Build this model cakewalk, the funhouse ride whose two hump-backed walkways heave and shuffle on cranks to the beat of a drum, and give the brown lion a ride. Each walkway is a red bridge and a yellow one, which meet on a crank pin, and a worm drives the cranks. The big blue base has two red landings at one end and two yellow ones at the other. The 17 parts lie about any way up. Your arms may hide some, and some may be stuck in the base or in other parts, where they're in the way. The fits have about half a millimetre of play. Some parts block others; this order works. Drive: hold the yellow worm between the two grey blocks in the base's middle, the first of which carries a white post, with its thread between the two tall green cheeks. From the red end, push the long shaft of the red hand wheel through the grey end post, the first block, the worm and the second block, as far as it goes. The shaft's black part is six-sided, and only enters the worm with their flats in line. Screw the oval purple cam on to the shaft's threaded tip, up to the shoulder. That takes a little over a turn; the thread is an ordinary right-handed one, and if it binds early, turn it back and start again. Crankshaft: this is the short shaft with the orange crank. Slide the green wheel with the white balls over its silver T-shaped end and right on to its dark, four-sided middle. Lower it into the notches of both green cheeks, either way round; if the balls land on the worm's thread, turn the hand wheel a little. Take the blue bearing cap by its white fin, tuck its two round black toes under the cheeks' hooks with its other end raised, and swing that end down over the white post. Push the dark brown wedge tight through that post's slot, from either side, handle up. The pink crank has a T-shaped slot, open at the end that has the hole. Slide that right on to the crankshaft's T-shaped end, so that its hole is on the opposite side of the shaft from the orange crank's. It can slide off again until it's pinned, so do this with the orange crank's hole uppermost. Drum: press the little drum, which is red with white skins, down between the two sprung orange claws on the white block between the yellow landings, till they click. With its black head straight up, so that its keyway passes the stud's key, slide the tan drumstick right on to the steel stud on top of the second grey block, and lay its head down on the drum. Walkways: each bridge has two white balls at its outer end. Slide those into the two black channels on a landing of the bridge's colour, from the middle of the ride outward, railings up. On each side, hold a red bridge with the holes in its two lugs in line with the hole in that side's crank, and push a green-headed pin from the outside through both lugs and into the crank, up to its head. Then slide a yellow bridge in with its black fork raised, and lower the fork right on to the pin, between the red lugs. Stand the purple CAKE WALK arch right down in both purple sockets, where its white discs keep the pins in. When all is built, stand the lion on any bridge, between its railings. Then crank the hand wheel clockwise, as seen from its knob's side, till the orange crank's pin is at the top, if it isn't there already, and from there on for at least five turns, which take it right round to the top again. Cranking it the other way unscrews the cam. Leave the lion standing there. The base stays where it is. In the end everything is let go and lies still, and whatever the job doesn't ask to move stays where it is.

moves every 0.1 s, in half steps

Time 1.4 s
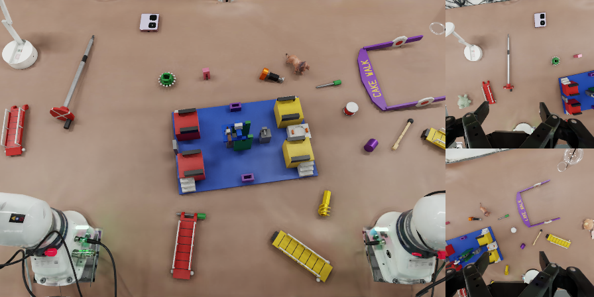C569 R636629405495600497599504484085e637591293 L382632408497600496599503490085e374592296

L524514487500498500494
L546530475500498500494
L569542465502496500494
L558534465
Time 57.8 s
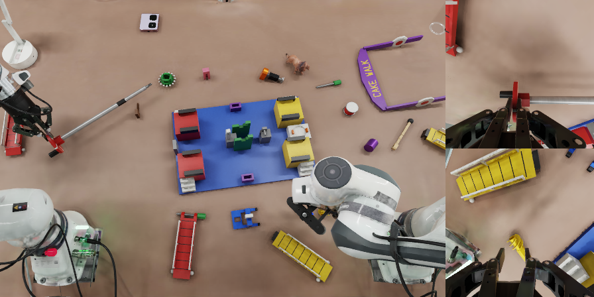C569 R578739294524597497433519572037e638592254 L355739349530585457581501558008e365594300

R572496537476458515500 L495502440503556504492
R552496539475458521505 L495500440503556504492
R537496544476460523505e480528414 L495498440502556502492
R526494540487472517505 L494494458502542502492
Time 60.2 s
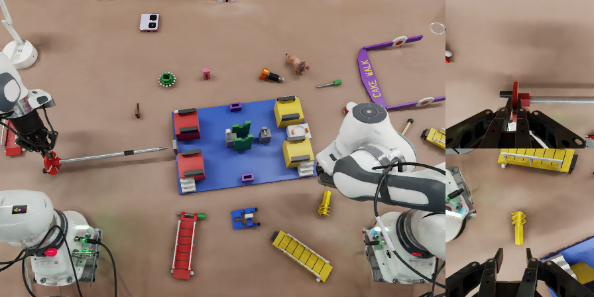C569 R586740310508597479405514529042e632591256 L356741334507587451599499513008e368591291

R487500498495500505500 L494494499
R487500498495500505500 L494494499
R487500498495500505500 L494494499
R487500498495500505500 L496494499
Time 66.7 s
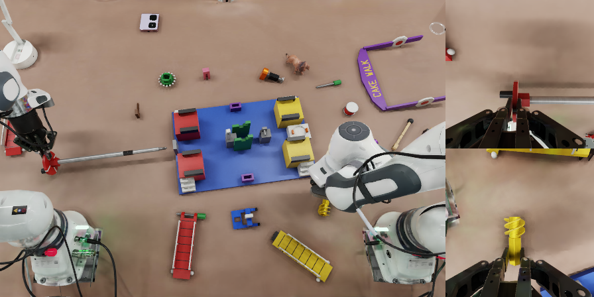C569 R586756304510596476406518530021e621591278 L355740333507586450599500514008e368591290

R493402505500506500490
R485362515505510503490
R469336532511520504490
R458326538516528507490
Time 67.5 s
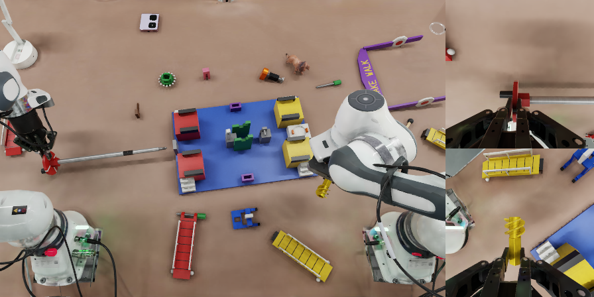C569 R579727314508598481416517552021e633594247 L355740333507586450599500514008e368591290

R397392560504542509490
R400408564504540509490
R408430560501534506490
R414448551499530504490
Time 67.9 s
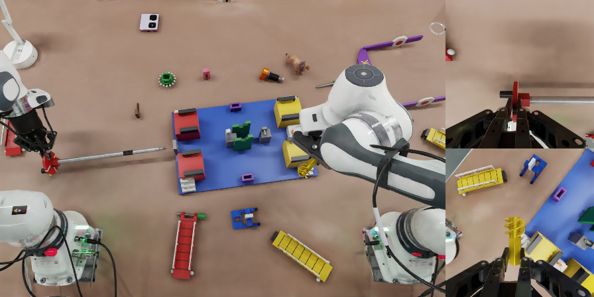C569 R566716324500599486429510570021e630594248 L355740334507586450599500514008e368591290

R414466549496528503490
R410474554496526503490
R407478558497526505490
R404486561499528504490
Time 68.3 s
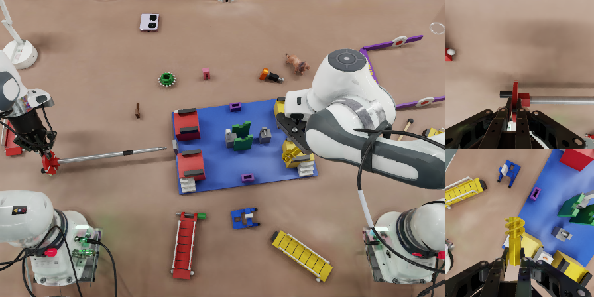C569 R556713333499599489441508580021e625592257 L355740334507586450599500514008e368591290

R402490561499528504490
R404494561499528504490
R403500559499530506490
R404506561499532506490
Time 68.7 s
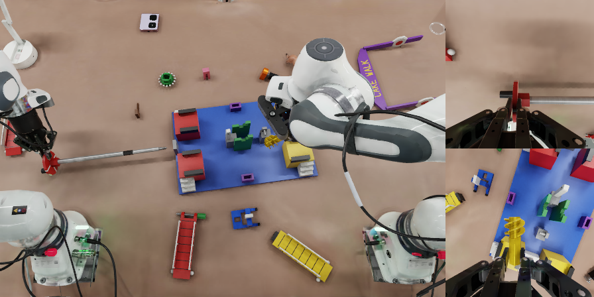C569 R544714343497600493455505589021e621591271 L355740334507586450599500514008e368591290

R412510553499530506490
R416518550499534506490
R423522545499534506490
R434520537499530506490
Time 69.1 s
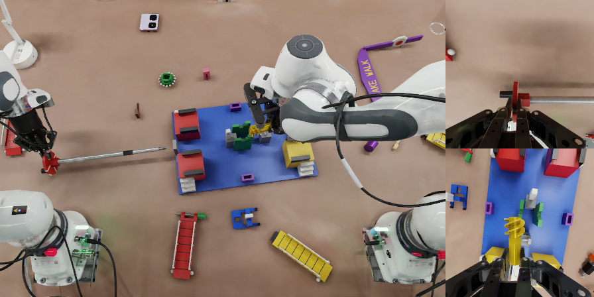C569 R535718351494600497473501596021e620592287 L355740334507586450599500514008e368591290

R446524526499524504490
R459524518499518504490
R466524513498514502490
R471520508498510502490
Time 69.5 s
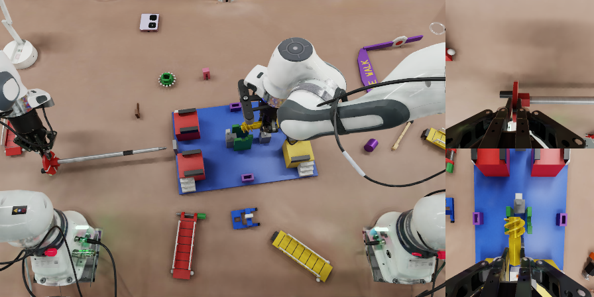C569 R530723354492600498483501599021e620594298 L355740334507586450599500514008e368591290

R476512504498506500490
R482508503
R487506505
R489508504
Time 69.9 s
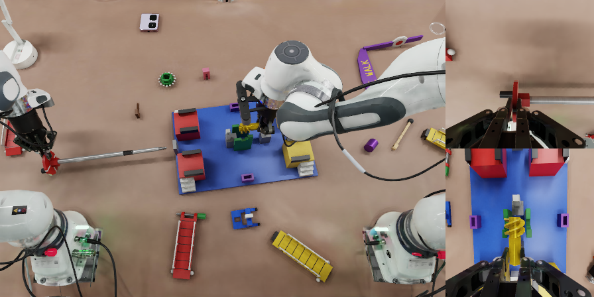C569 R529726354492600498486501599021e619596302 L355740334507586450599500514008e368591290

R491510504
R491512504
R490508502
R492502501
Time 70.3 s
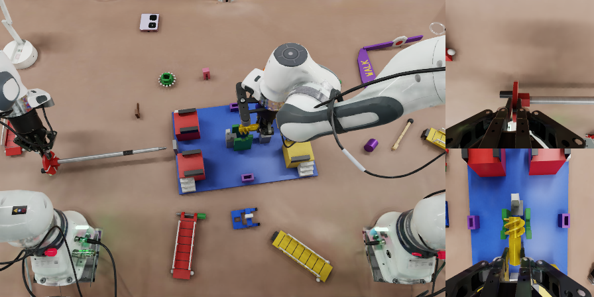C569 R528728354492600497486502599021e619596304 L355740334507586450599500514008e368591290

R492498501
R493494503
R493492503
R493492503
R493492503
R493492503
R493492503
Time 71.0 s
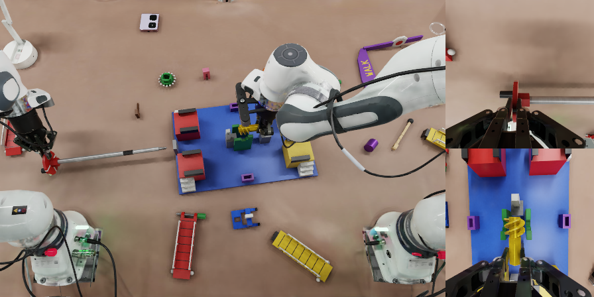C569 R528728354492600497486502599021e619597305 L355740334507586450599500514008e368591290

R494494503
R496494503
hold
hold
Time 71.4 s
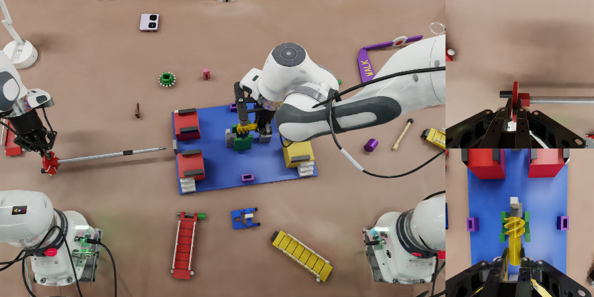C569 R527728355491600498485501599021e619597305 L355740334507586450599500514008e368591290

R504498499
R504500499
R504500497
R504498497
R504498497
R504498499
R504498499
R506506499
R506514497497500496490
R506520497
R503526495
R502526498
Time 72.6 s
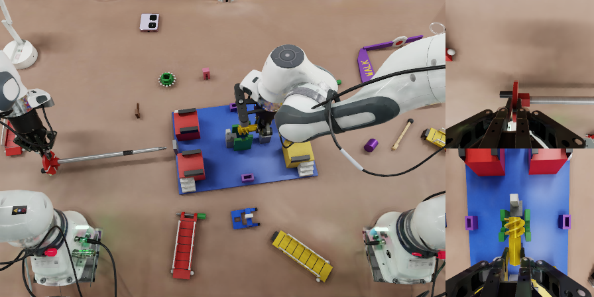C569 R528730355493600497485502599021e618598306 L355740334507586450599500514008e368591290

R498526500497500496490
R496524501499500494490
R494524501499500492490
R496518499499500492490
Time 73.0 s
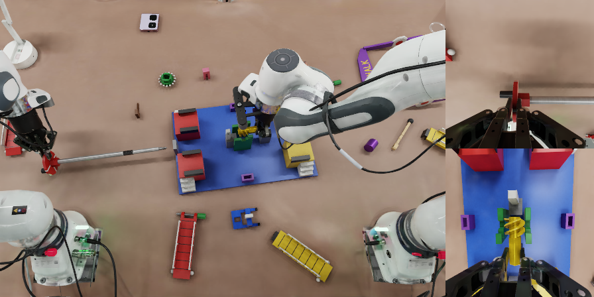C569 R528734355496600498485502599021e617599309 L355740334507586450599500514008e368591290

R498516498498500490490
R500516500498500490490
R500512500499500492490
R500514500499500492490
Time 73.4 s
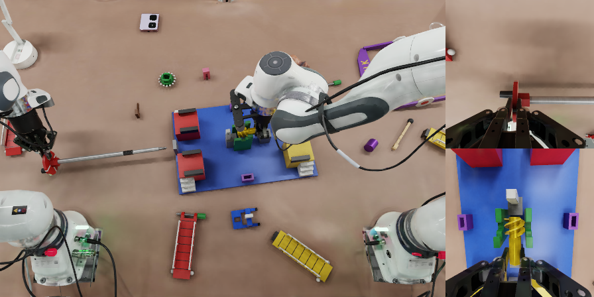C569 R528736355499600498485502599021e615601311 L355740334507586450599500514008e368591290

R502514500500500490490
R502510500500500492490
R500506498499500494490
hold
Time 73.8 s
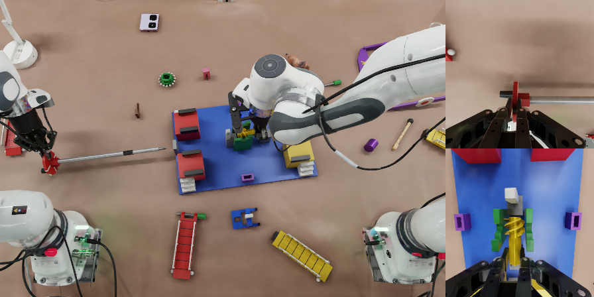C569 R528738355502600498485502599021e614602313 L355740334507586450599500514008e368591290

hold
hold
hold
hold
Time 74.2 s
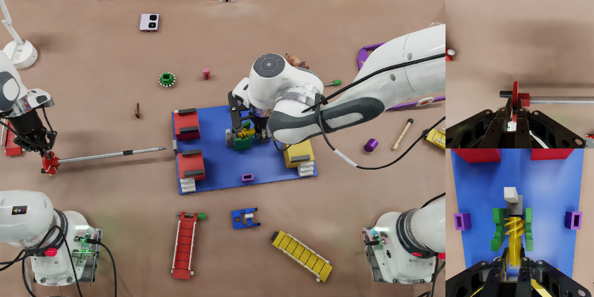C569 R528738355503600498485503599021e614602313 L355740334507586450599500514008e368591290

hold
hold
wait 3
R500504498
R498508498
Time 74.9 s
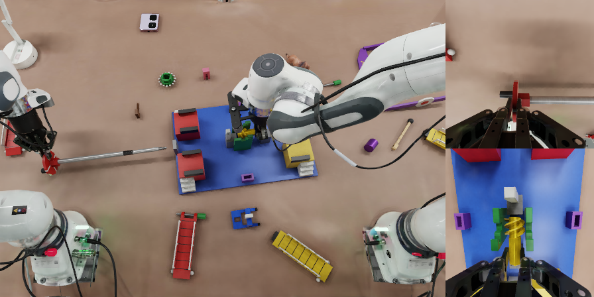C569 R528738355503600498485503599021e614602313 L355740334507586450599500514008e368591290

R498512498502500500490
R496516501
R494512501
R490508502
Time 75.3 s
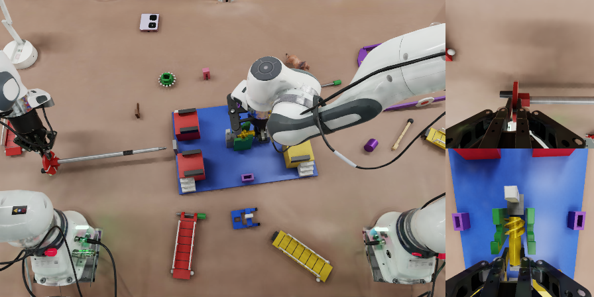C569 R528739354504600498485503599021e613603314 L355740334507586450599500514008e368591290

R490504502
R488502502
R492500501
R492500501
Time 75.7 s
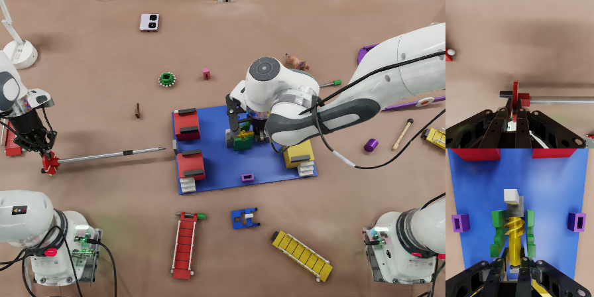C569 R527740354504600498485503599021e613604315 L355740334507586450599500514008e368591290

R492502501501500504490
R492502501
R492504501500500508490
R492504501500500512490
R492508501499500516490
R492510501499500518490
R494514499498500521490
R493514497498498521490
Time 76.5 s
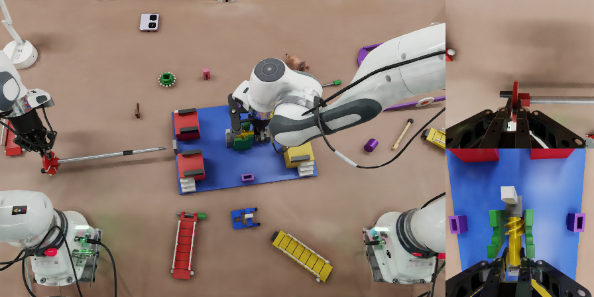C569 R527742355500600498486502599021e613604315 L355740334507586450599500514008e368591290

R493514497497498519490
R496514499497498515490
R496514499496500513490
R498516498498500511490
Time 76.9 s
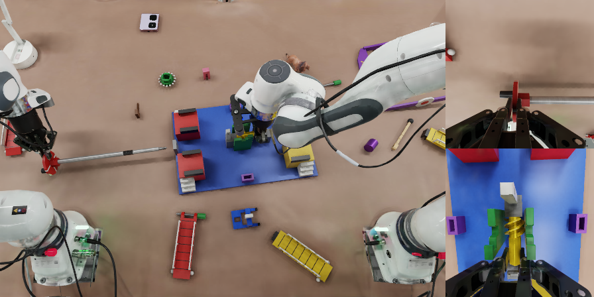C569 R527744355497600498486502599021e614604316 L355740334507586450599500514008e368591290

R498516498498498511490
R500518498500498510490
R500512500500498508490
R500508500500498508490
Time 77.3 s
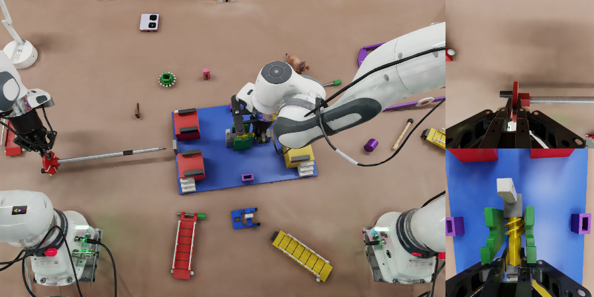C569 R527746355496600497486503599021e614605318 L355740334507586450599500514008e368591290

R500504500501498508490
R500502500501496506490
R500500500501496506490
R500500500501496506490
R500500500501496506490 L507500503
R500500500501496506490 L513500504
R500500500501496506490 L513500504502500500492
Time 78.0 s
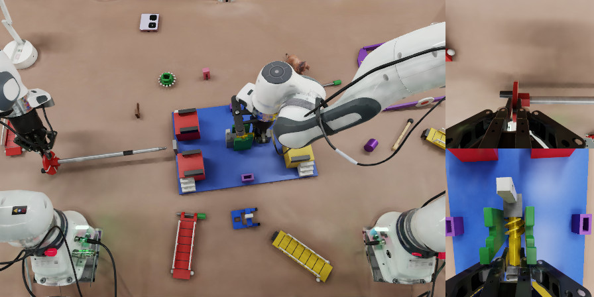C569 R527746355495600497486503599021e614605318 L355740334507586450599500513008e368591290

R500500498501498506490 L519500503
L523500504
L525498503
R500496498 L525498501
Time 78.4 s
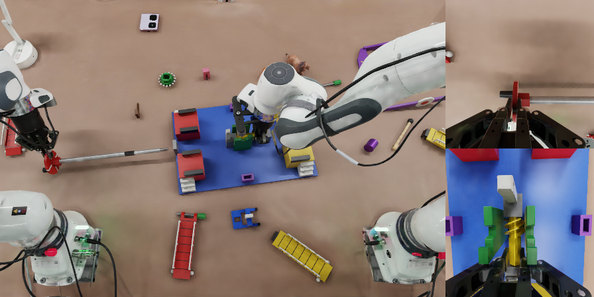C569 R527747355494600497485502599021e614605318 L356741334506587450599500512008e368591291

R502496498 L525498501
R502496498 L525498501
R502494498 L522498500
R500494498 L520498500
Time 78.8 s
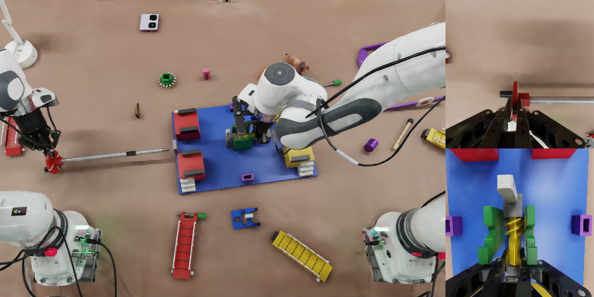C569 R527747355493600497485502599021e614605318 L358741335506587450599500511008e368591291

R502494498 L516498499
R502494498 L516498499
R502494498 L514498499
R500494498 L514498499
R502494498 L514498499
R502494498 L514498499
R502494498 L512498498
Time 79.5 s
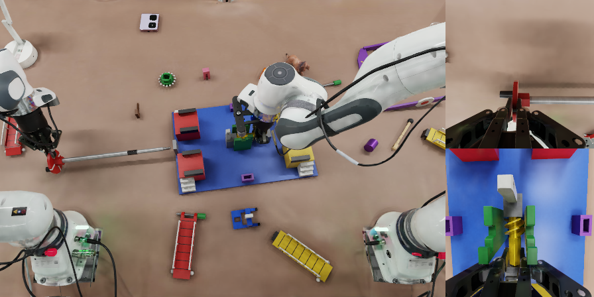C569 R527747355493600497485502599021e614605318 L359741335507587450599500513008e369591291

R502494498 L510498498
R502494498 L506498497
R502494498 L504498497
R502494498 L504498497
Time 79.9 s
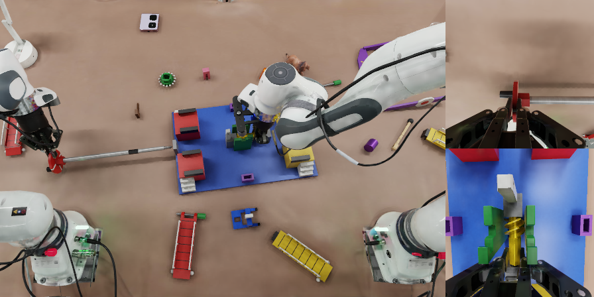C569 R527747355493600497485502599021e614605318 L359741335507587450599500513008e369591291

R502494498 L504498497
R500494498 L504498497
R500494498
R500494498
R500494498
R500494498
R500494498
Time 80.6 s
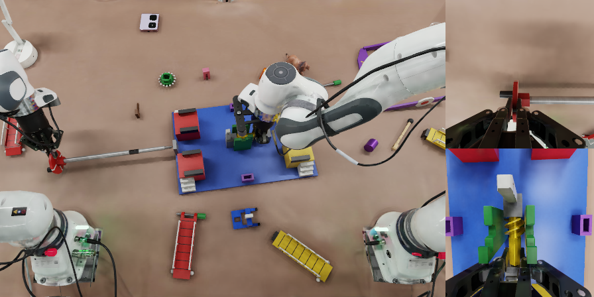C569 R527747355493600497485502599021e614605318 L360741334507587451599500514008e369591290

R500494498
R502496498
hold
hold
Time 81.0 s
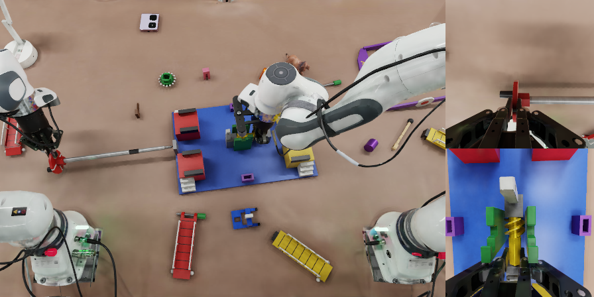C569 R527746355492600497485502599021e614605317 L360740334507587451599500514008e369591289

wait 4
L500502500
L504502501
L509502502
L513502502
L517502503
L517502503
L519502503
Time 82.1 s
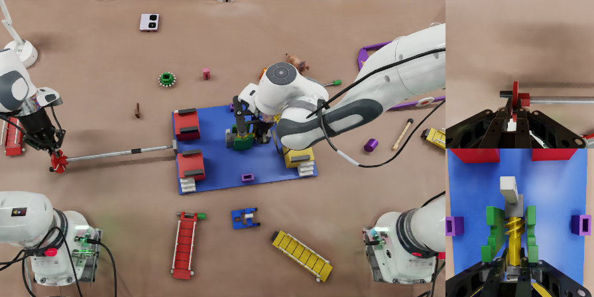C569 R527746355492600497485502599021e614605317 L362740335507587451599500514008e369591289

L517502503
L517502503
L513502502
L506502501
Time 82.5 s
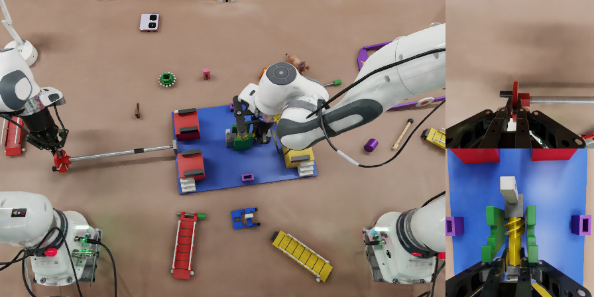C569 R527746355492600497485502599021e614605317 L364740335507587451599500514008e370590290

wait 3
L508502500
L513502502
L513502502
L515502503
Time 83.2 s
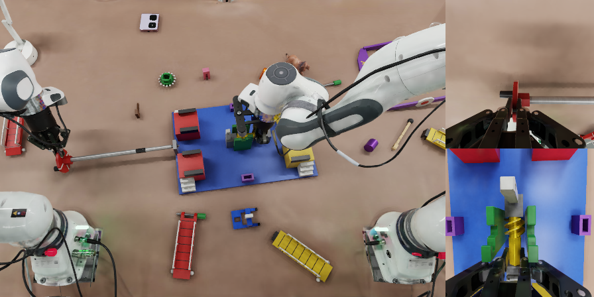C569 R527746355493600497485502599021e614605317 L366740335507587451599500514008e370590290

L517502503
L519502503
L519502503
L515502503
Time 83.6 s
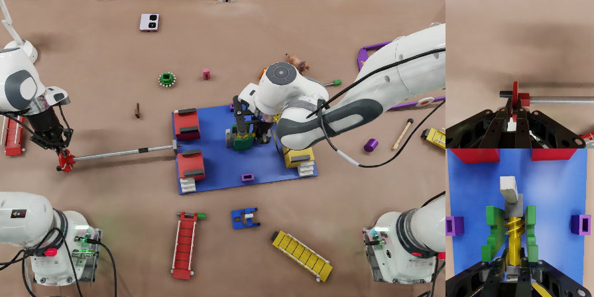C569 R527746355493600497485502599021e614605317 L368740335507587451599500514008e370590290

L511502502
L504502501
hold
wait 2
L525502505
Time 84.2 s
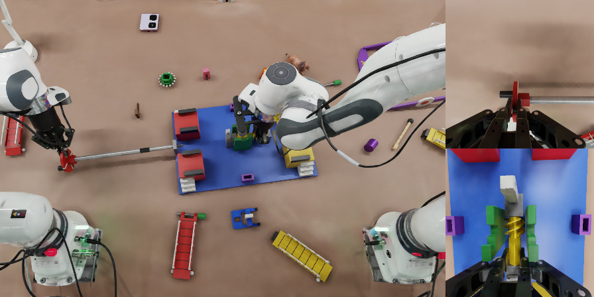C569 R527746355493600497485502599021e614605317 L369740336507587451599500514008e371590290

L548502507
L569502511
L578502512
L578504514
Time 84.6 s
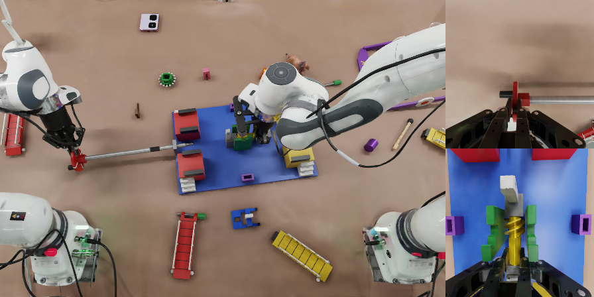C569 R527746355493600497485502599021e614605317 L379740336507587451599500514009e372590290

L576504516
L575504518
L573504521
L572504523
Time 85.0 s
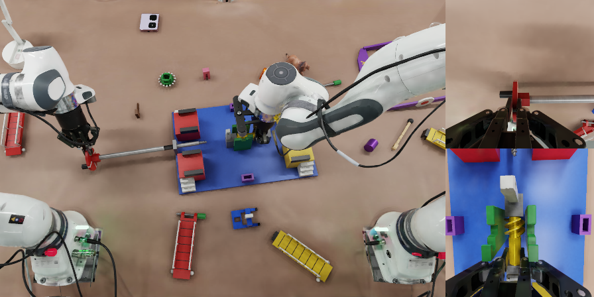C569 R527746355493600497485502599021e614605317 L390740337507588452599500514009e375591290

L565506522
L555508522
L536508518
L530508517
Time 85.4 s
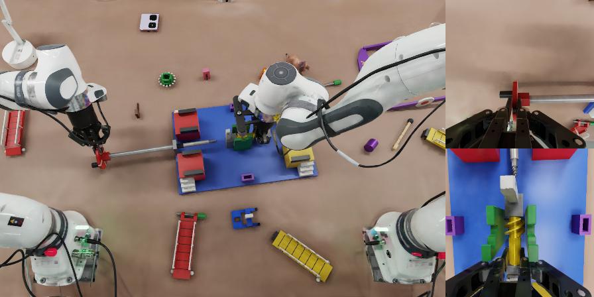C569 R527746355493600497485502599021e614605317 L398740338507588452599500514009e376591292

L528508517
L530506517
L530506517
L523506516
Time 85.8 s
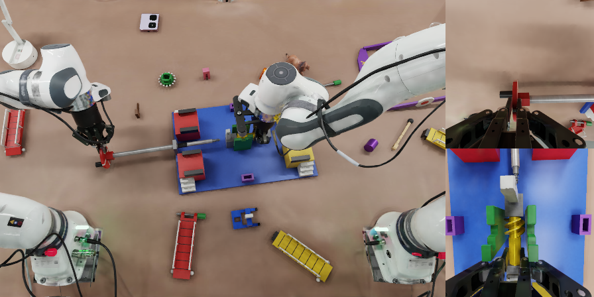C569 R527746355493600497485502599021e614605317 L401740339507587452599500514009e377591292

L521508516
L523508516
L525508516
L521506514
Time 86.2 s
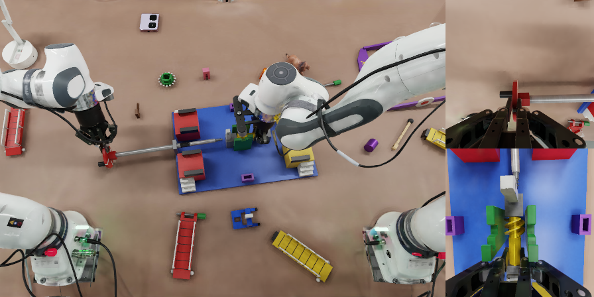C569 R527746355493600497485502599021e614605317 L403740339507587452599500514009e378591293

L517506515
L511506514
L508506513
L508506513
L508506513
L508506513
L508506513
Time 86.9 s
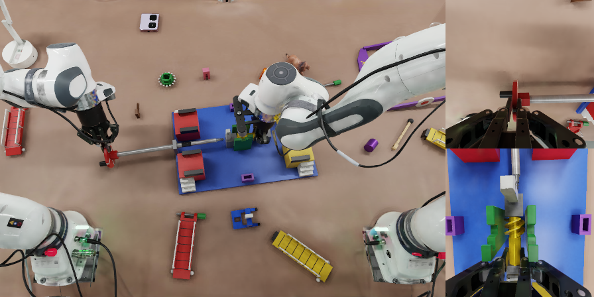C569 R527746355493600497485502599021e614605317 L404740339507587452599500514009e378591294

L506506511
L506506509
L503504506
hold
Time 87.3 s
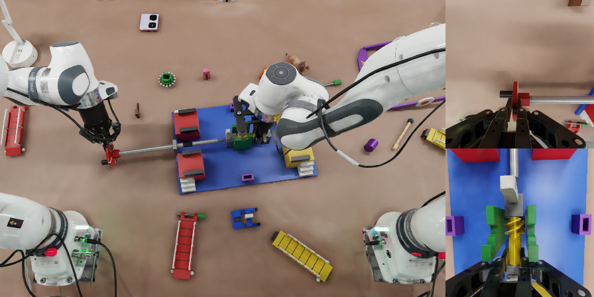C569 R527746355493600497485502599021e614605317 L405741341507587451599500514008e379592296

hold
L497496496
L497496496
L497496496
L497496496
L497496496
L497496496
L497496496
L508496499
L516496501
R498500502 L525496501
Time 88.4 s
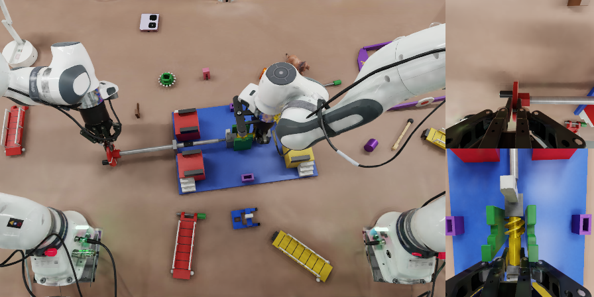C569 R527746355493600497485502599021e614605317 L406741341507587451599500514008e379592297

L531496504498500502492
L534496506
R498502502 L534498506
L534502506
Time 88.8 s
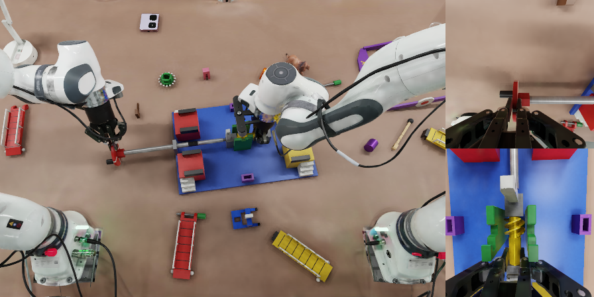C569 R527746355493600497485502599021e614605317 L410740341506587451599501514008e380592297

L534504508
L525504505
L523504506
L523504506
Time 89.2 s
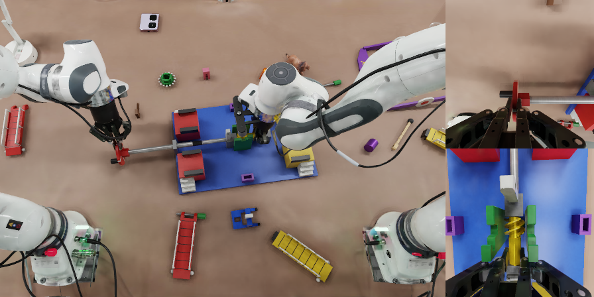C569 R527746355493600497485502599021e614605317 L413740342506587451599501514008e381593298

L523504506
L523504506
L525504505
L525504505
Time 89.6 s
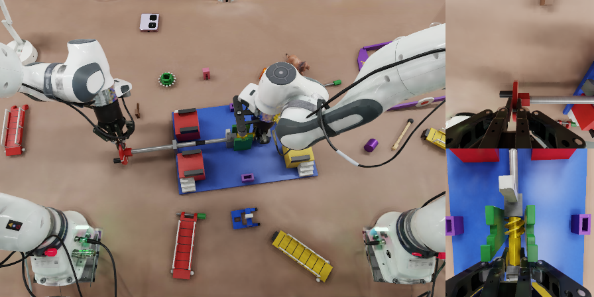C569 R527746355493600497485502599021e614605317 L416740342506587451599501514008e381593299

L521504504
L515504505
L511504504
L509504502
